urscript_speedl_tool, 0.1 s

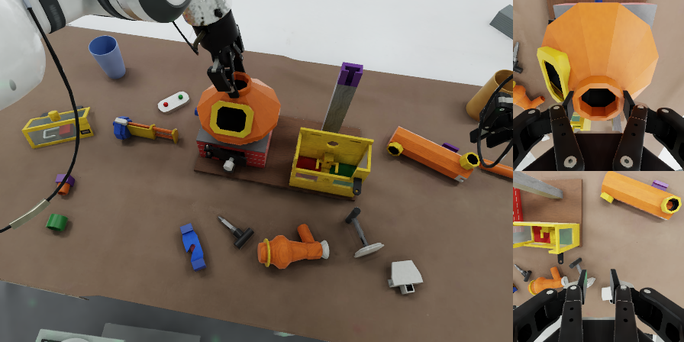R 389 462 303, -23 96 12, 95 25 -16, 31. L -36 541 489, 25 96 -9, 21 4 98, 61. Camera 763, 1 89 46, 100 -1 0

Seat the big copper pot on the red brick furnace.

speedl(in_tool([0.000, 0.000, 0.000, 0.00, 0.00, 0.00]), a=5) # right
rq_move(164) # right
speedl(in_tool([0.001, -0.004, 0.007, 0.00, 0.00, 0.00]), a=5) # left
rq_move(194) # left
